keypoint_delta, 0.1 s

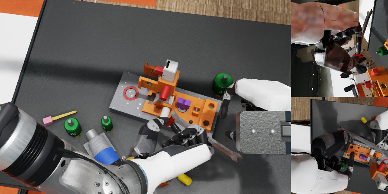R 131 559 198, -42 89 -16, -15 11 98, 25, tips 11 84 182, 0 125 182, -11 82 116, -28 85 117, -46 87 119. L 42 575 210, 6 39 92, -81 -53 27, 4, tips 6 -91 180, -4 -114 176, -16 -84 118, -33 -83 117, -51 -87 118. Camera 765, 0 91 41, 100 0 0

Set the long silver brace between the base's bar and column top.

R483502517526496470531513477t500500500i500500500 L500500500504502499497497501t500500500i500500500m500500500
